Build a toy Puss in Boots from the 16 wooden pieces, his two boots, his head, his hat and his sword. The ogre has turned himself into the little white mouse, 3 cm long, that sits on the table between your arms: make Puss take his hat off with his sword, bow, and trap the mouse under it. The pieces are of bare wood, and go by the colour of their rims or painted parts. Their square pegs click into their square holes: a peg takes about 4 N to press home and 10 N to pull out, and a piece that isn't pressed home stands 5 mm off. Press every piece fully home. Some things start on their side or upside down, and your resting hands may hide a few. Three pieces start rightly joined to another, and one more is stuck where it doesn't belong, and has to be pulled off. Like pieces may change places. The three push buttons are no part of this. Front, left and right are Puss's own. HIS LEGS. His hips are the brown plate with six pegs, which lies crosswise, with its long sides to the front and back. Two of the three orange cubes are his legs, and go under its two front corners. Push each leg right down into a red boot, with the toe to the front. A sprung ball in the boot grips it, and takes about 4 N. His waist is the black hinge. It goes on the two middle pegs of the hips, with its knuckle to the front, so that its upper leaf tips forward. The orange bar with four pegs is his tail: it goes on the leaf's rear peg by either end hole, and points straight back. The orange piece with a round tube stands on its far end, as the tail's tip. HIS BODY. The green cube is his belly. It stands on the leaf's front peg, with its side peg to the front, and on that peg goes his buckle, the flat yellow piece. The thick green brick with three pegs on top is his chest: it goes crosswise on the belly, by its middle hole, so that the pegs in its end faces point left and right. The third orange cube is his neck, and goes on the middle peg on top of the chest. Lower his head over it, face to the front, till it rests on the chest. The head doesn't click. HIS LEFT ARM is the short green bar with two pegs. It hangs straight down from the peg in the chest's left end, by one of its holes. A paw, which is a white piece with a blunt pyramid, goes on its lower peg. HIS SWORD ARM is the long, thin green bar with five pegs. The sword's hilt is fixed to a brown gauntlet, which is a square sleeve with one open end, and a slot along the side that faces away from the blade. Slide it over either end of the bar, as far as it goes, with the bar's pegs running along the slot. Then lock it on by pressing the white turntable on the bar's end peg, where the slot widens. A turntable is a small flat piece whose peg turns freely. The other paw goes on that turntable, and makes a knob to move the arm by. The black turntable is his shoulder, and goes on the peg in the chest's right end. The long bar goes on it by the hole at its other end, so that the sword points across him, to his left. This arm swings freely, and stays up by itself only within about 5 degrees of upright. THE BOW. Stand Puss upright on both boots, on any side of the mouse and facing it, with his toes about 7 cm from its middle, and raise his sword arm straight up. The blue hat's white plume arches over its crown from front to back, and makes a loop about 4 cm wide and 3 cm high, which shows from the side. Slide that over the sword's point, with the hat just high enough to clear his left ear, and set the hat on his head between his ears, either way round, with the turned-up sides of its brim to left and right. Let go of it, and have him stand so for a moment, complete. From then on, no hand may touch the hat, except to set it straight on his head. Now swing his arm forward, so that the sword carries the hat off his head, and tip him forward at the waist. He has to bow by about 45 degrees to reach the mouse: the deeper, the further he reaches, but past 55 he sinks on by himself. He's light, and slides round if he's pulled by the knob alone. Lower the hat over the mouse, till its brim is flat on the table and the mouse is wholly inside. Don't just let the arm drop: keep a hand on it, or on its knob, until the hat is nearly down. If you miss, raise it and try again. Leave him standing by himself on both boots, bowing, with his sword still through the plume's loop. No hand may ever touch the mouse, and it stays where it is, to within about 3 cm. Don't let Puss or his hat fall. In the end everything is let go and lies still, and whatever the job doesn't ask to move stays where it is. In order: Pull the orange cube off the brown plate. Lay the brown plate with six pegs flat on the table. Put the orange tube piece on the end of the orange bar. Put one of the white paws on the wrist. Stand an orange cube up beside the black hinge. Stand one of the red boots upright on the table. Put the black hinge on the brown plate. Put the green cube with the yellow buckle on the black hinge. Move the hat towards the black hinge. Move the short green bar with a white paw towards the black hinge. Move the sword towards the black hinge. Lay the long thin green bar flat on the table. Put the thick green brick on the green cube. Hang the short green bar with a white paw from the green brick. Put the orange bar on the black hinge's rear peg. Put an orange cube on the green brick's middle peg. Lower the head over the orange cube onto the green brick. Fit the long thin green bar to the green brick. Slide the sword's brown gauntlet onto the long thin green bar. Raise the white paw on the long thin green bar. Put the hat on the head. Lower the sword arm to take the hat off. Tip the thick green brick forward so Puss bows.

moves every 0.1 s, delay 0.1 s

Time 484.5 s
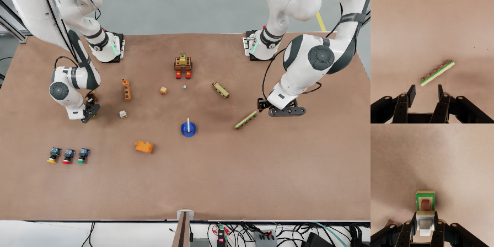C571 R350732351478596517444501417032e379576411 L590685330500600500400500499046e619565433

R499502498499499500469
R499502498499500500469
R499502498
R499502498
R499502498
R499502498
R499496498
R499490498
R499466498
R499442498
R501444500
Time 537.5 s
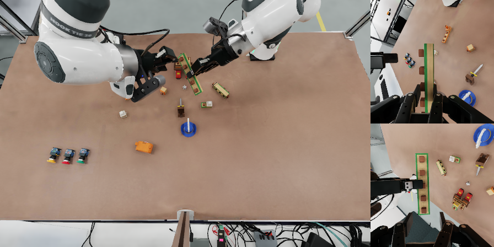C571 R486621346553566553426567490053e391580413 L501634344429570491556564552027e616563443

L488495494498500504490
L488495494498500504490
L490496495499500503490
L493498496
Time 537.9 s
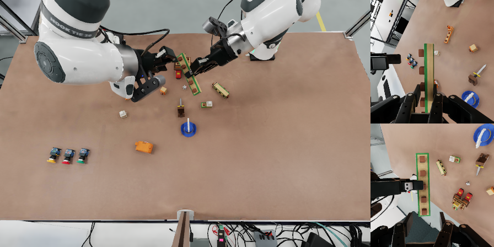C571 R486621346553566553426567490053e391580413 L499633343427567491554566551027e616564442

L496499497
L499499498
hold
hold
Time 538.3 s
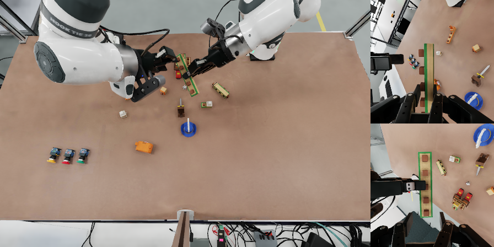C571 R486621346553566553426567490053e391580413 L498633342426567490554567551027e615564441

L502499501
L502500501
L502500501
L502500501
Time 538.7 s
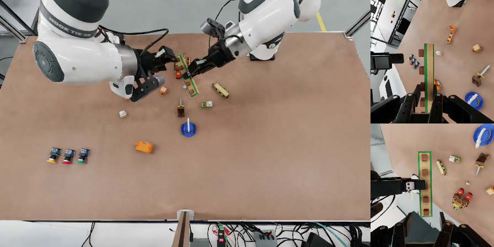C571 R485621346553566553426567491053e391579413 L498633342426567490554567551027e615564441

L502500501
L502500501
L502500501
R509508505500501498500 L502500501
R515514510501502497500 L502500501
R519518512501503495500 L502500501
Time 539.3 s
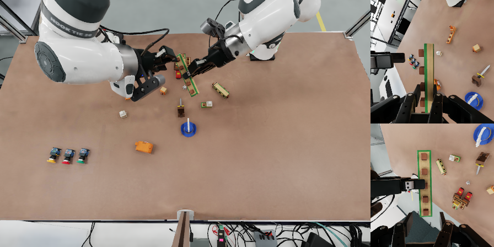C571 R486622348553566553426567491053e391579414 L498633342426567490554567551027e615564441

R520516513501503494500 L502500501
R517512512501502495500 L502500501
R514508509500501495500 L502500501
R512505507500501496500 L502500501
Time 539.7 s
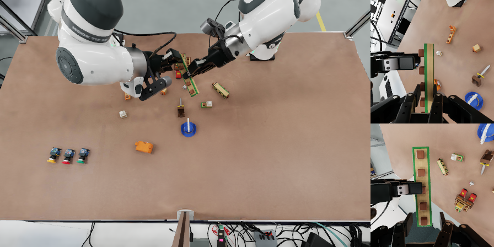C571 R490628352555565553427568493053e391577417 L498633342426567490554567551027e615564441

R512503505499501496500 L502500501
R512502504499501496500 L502500502
R512502504499501496500 L501500502
R512503504499501496500 L501500502
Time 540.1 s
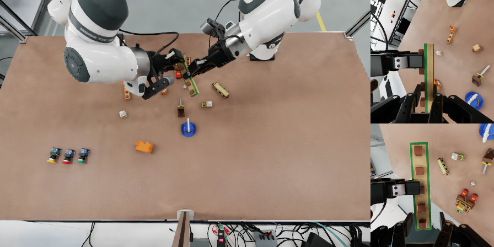C571 R492630354555565553427568494053e391577418 L498633342426567490554567551027e615564441

R511502502500501496500 L501499502
R509500501500501496500 L501499502
R508498499500500496500 L501499502
R508497498499500496500
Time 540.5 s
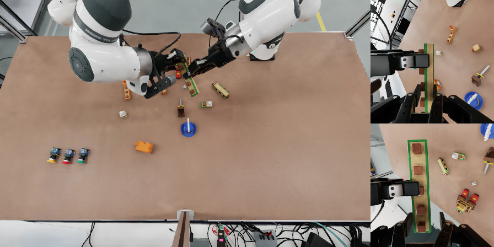C571 R493631355555564553427568494053e391576419 L498633342426567490554567551027e615564441

R508496498499500496500
R508496498499501496500
R506497498499501497500
R503498498
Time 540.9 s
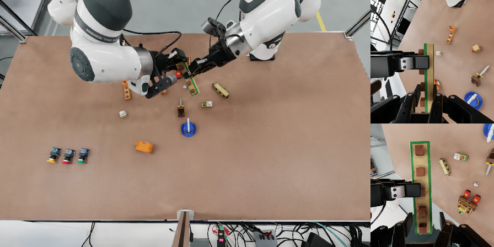C571 R495631355557564552428569494053e391576419 L498633342426567490554567551027e615564442

hold
hold
hold
hold
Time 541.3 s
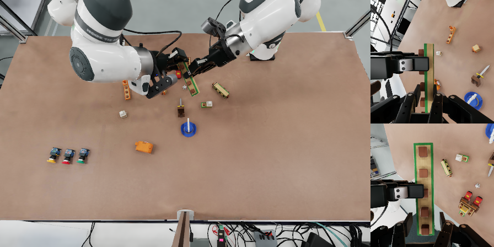C571 R495630354558563552429570494053e391576419 L498633342426567490554567551027e615564442

hold
hold
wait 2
R500501500500500500460
R500501500500500500460
